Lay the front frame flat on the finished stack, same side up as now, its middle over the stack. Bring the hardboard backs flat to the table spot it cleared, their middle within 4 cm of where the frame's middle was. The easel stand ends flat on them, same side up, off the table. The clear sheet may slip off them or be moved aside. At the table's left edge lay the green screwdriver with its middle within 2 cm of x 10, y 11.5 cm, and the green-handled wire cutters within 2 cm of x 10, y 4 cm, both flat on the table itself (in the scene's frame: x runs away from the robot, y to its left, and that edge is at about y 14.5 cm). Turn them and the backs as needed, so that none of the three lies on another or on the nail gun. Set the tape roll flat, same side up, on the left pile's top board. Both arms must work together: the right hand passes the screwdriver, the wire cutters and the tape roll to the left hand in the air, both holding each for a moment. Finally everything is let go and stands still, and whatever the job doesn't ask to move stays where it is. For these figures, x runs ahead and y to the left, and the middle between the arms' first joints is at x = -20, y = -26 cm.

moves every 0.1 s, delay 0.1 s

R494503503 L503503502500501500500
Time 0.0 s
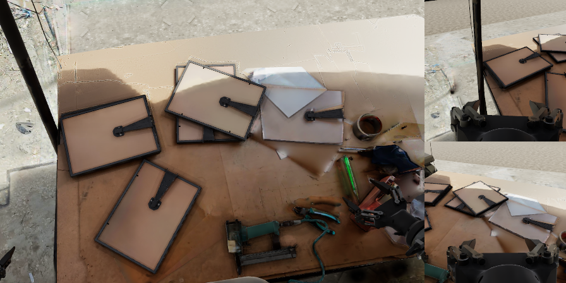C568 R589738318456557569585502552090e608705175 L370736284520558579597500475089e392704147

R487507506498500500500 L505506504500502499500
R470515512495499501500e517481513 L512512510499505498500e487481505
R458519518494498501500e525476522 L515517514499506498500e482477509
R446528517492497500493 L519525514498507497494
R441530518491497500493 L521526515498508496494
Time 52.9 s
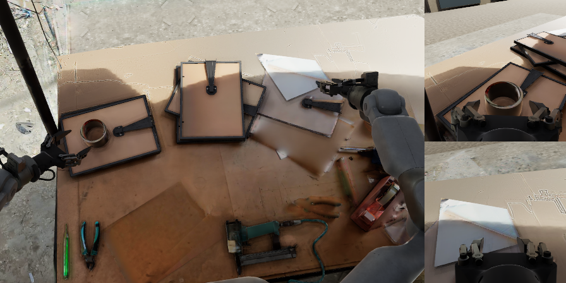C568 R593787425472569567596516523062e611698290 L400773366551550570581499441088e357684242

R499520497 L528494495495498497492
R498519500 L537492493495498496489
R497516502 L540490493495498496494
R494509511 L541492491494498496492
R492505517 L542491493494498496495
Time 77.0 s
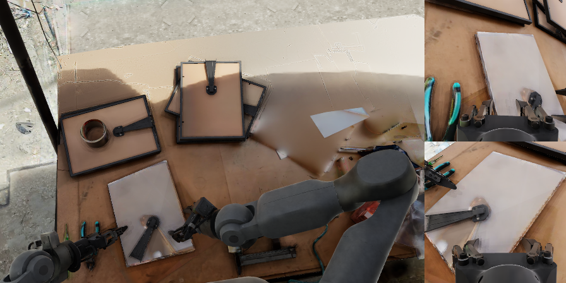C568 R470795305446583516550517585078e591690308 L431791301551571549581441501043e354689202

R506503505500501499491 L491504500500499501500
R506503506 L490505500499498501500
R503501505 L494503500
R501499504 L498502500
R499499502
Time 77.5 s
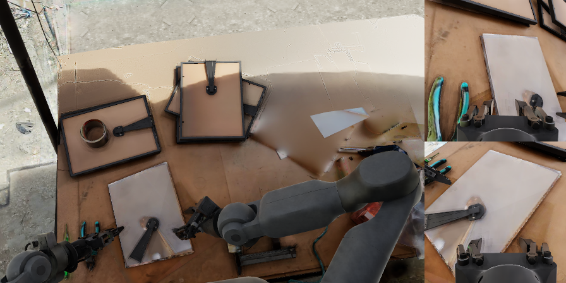C568 R472796306447583516551516585069e593690307 L428793301550572549581442503041e355689202

R499499502
R499499502
R499499502
R499499502
R499499501
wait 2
R500495501 L499496500
R501492501 L499492500
R504483503501501500508 L496481503501500500521
R506477505501501500508 L495473505501501500521
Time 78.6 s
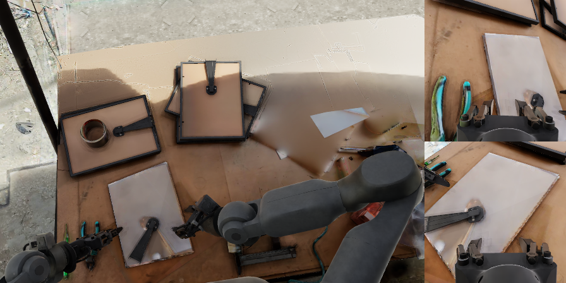C568 R472794307447583516551516584069e594689306 L427792300549573548582442504043e355689200

R510470514501500500517 L487467512502500500540
R514468521500500500513 L482465516502500500529
R517468527501501501511 L479467518502500500521
R517471529501501501505 L477471520502499500507
R514480523 L482480515
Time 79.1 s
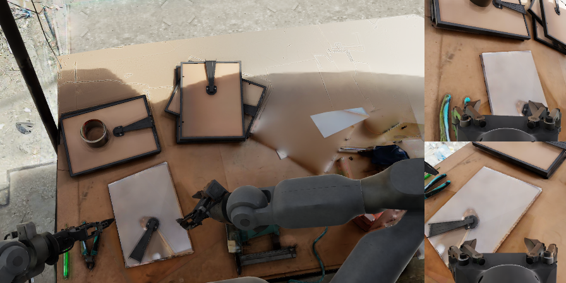C568 R478780314447583515551517585088e602681300 L420778305550572548581442503087e357690192

R510486518e505482492 L488486510
R505494507e500485497 L495493505
R503498504 L498495504
L500497502
L500497501
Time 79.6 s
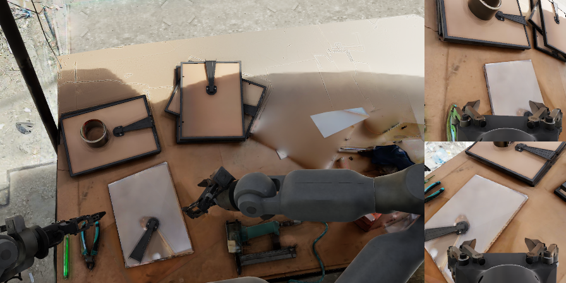C568 R481775320447583517552516584089e605676297 L416774308549572549581442503088e357691191

L500498501
L500498501
L500498501
L500498501
hold
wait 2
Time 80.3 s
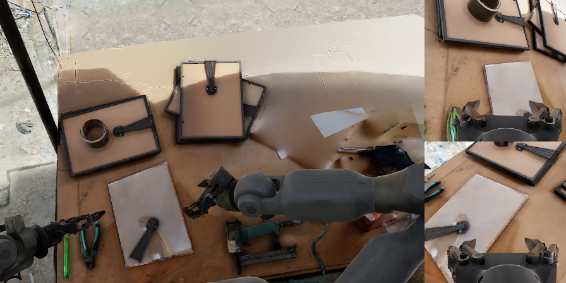C568 R481776320447583517552516584089e605676297 L416773308549572549582442503088e357691191

hold
hold
hold
hold
hold
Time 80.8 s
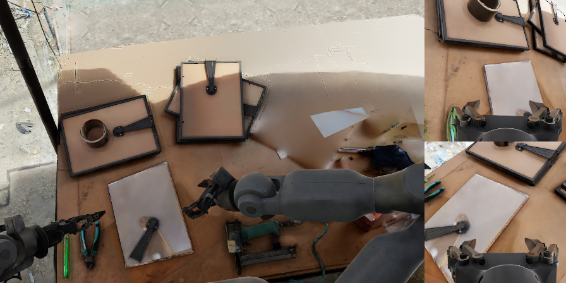C568 R481776320447583517552516584089e605676297 L416773308549572549581442503088e357691191

hold
hold
hold
hold
hold
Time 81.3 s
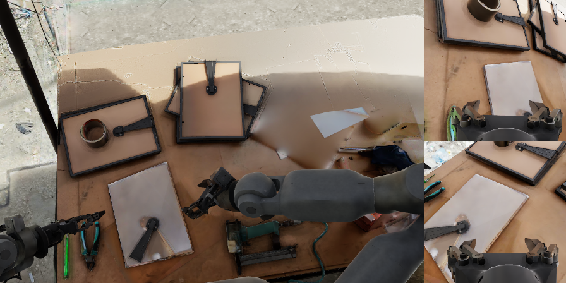C568 R481776320447583517552516584089e605676297 L416773308549572549581442503088e357691191

done
